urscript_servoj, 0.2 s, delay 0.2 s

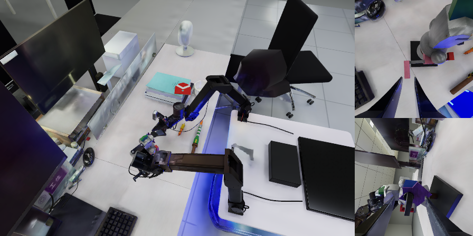R joints 32 130 73 59 -24 81, 474 70 118, 56 83 -1, 13 -10 -99, 61. L joints 4 101 88 -49 19 31, 441 274 157, 43 -31 -85, -53 -84 3, 24. Camera 201 627 1023, 16 -60 -79, -97 -26 0
servoj([0.5641, 2.2687, 1.2702, 1.0356, -0.4165, 1.4089]) # right
rq_move(77) # right
servoj([0.0697, 1.7561, 1.5420, -0.8493, 0.3357, 0.5490]) # left
rq_move(185) # left

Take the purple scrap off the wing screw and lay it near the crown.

servoj([0.5646, 2.2625, 1.2656, 1.0424, -0.4532, 1.5685]) # right
rq_move(152) # right
rq_move(182) # left
